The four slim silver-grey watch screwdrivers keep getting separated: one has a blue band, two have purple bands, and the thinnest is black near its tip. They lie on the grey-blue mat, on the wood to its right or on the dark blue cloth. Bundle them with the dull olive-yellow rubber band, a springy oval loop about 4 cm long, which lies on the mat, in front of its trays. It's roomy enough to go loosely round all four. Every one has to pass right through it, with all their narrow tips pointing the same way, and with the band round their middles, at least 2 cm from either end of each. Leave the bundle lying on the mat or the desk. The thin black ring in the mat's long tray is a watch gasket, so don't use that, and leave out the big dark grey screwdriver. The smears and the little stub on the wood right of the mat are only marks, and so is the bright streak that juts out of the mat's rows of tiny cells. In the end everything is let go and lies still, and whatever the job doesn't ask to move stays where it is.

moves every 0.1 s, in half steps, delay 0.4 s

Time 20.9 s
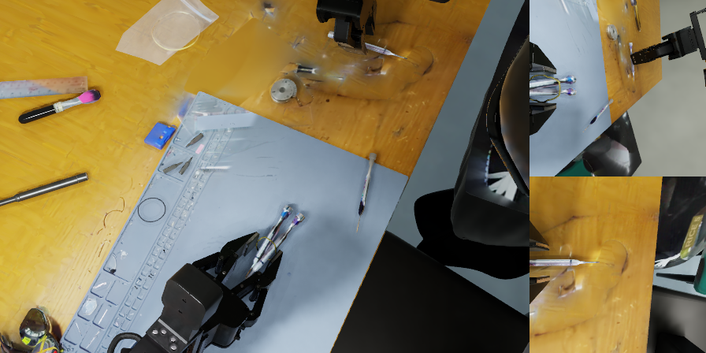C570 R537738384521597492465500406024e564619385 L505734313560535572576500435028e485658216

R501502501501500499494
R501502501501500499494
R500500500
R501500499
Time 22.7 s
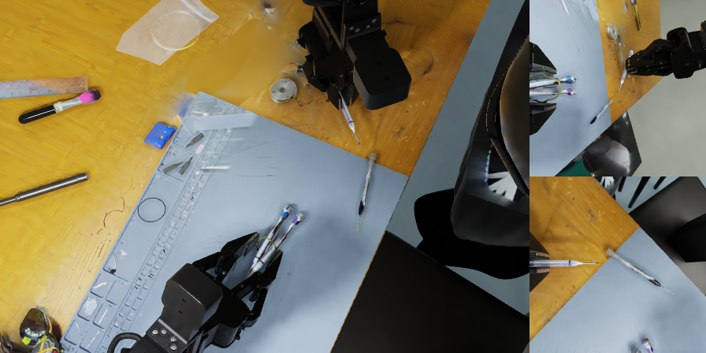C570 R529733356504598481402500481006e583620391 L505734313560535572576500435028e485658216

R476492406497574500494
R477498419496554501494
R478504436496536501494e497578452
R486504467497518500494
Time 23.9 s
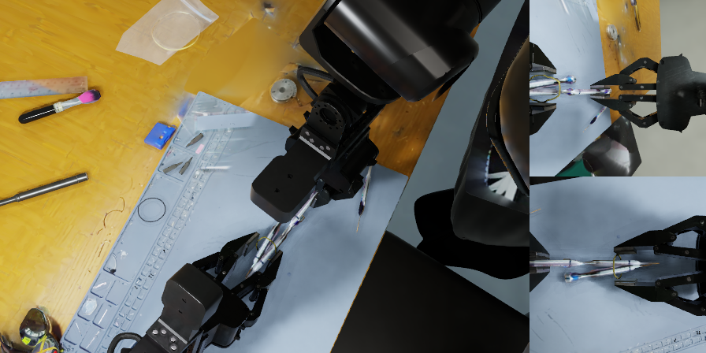C570 R520733328487598485423500564006e584645379 L505734313560535572576500435028e485658216

R488500487
R476500473
R468500464
R467502463
R471504467
R475504469
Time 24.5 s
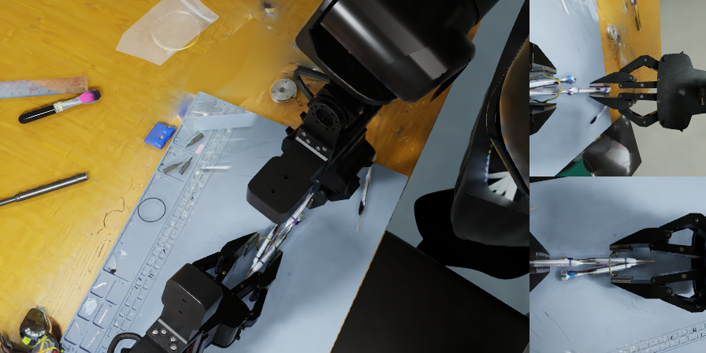C570 R518733327487598485423499564006e582645379 L505734313560535572576500435028e485658216

R480504475
R482504473
R490504485501500499514e476496491
R496502493500500500512e482490500
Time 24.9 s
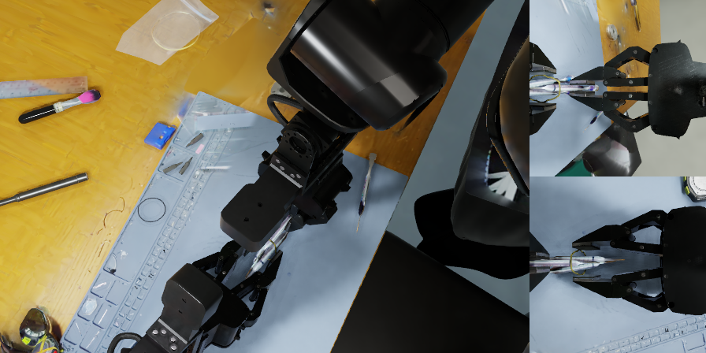C570 R512733320487598485423499564006e576648374 L505734313560535572576500435028e485658216

R497502503500500500510
hold
R503502503
hold
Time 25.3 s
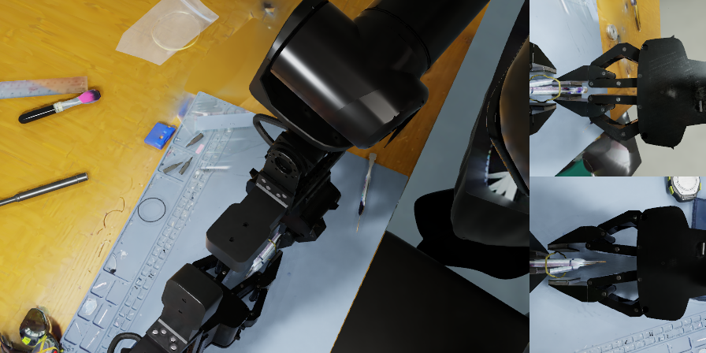C570 R509734316487598485423500564015e571649371 L505734313560535572576500435028e485658216

hold
R508480506
R512458513
R540462534500482503500
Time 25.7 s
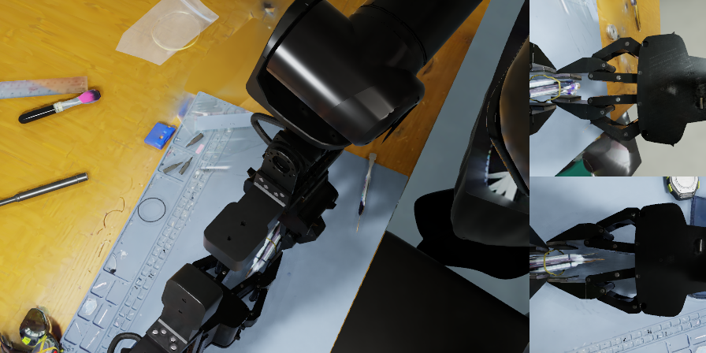C570 R509734316487598484423500564017e571648372 L505734313560535572576500435028e485658216

R571478550498464504500
R601502566500454500506
R605510564499452501506
R593512557500460500506
R578510546500470500500
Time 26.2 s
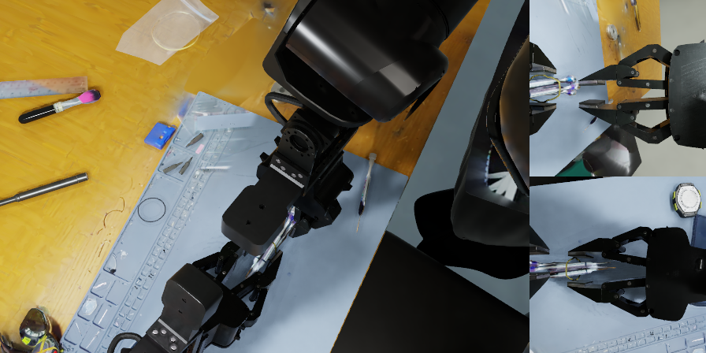C570 R518728322488598482416500554017e577640379 L505734313560535572576500435028e485658216

R540504524500484500500
R516502509
R499498499
R497498497
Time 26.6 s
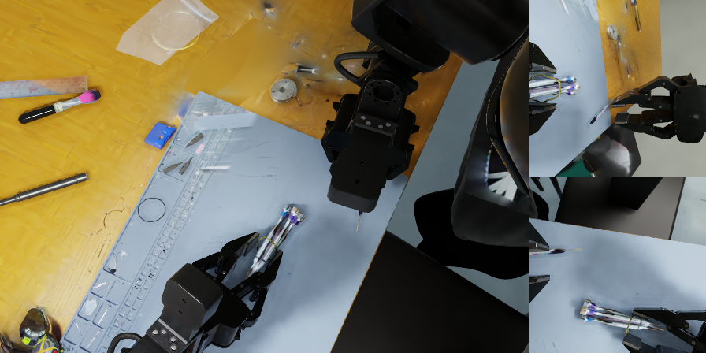C570 R534730331493597478405499530023e588628389 L505734313560535572576500435028e485658216

R497498497
R499498496
hold
hold
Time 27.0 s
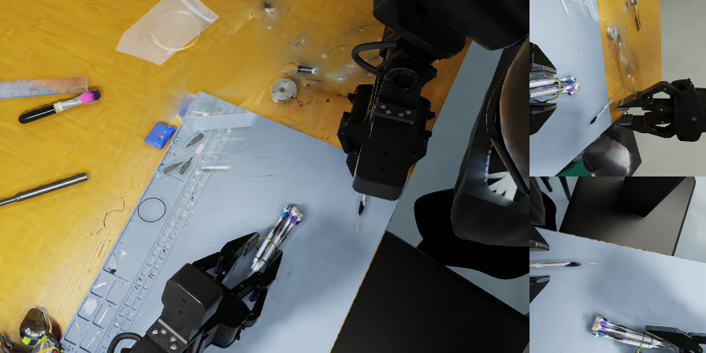C570 R537730334494597478403500526024e591625391 L505734313561535572576500435028e485658216

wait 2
R499520501500498500500
R500538503500496500500
R505542506
R507536505499498499500
R504526502
R504520502
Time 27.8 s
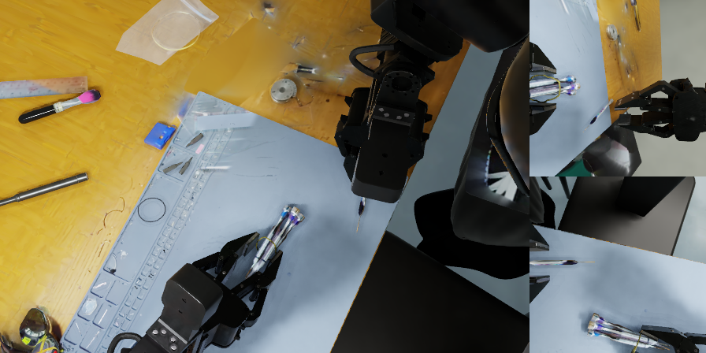C570 R537732333494597478403499524024e590626390 L505734313561535572576500435028e485658216

R503512500
R503506503
R501504501501500499476
R501504501501500499476
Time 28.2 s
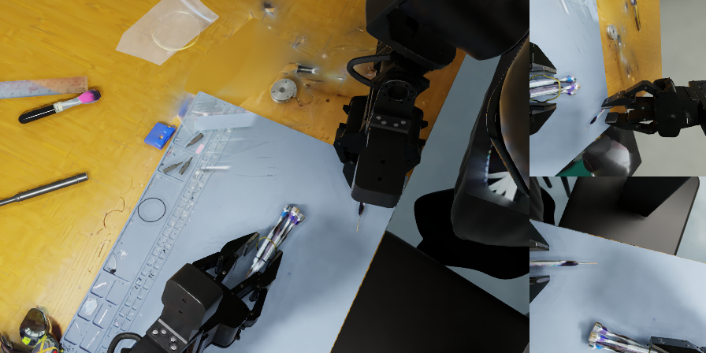C570 R537738334494597477403500523024e589628389 L505734313561535572576500435028e485658216

R501502501500500500485
R503502503500500500494
R504502504501500499494
R503502503501500499494
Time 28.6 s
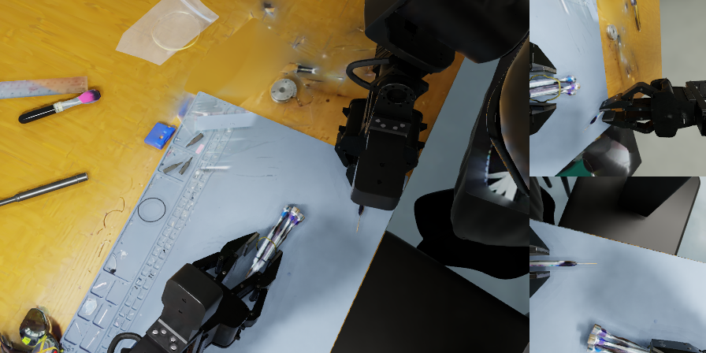C570 R537739334494597477403500523006e589629389 L505734313561535572576500435028e485658216

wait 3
R501486501
R500468503500502500494
R468462491499524501494
R436464482501546501494
R420472470500552503494
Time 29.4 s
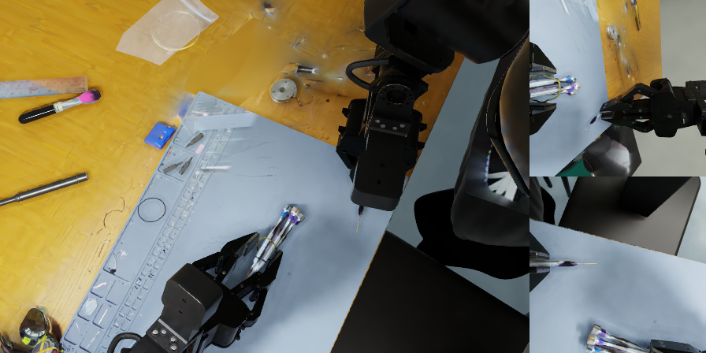C570 R537738334495597477403500523006e588629389 L505734313561535572576500435028e485658216

R417480464500552503494
R438494472499538501494
R455502470497520503494
R480504486499510501494
